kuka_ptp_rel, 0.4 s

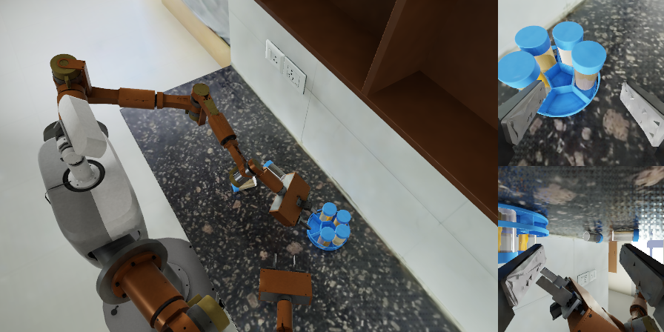R joints 90 -100 -51 -114 70 86 112, 362 -308 82, 56 73 -40, -80 61 -1, 58. L joints 3 103 -4 -67 -41 46 -55, 501 -250 135, 41 -62 -66, -83 -56 1, 58. Camera 73 -543 1185, 29 46 -84, 85 -52 0

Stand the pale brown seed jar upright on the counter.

R: GRIP(56.7)
L: PTP_REL {A1 3.70, A2 -5.03, A3 -2.14, A4 -21.64, A5 8.74, A6 25.45, A7 -19.12}
L: GRIP(57.4)
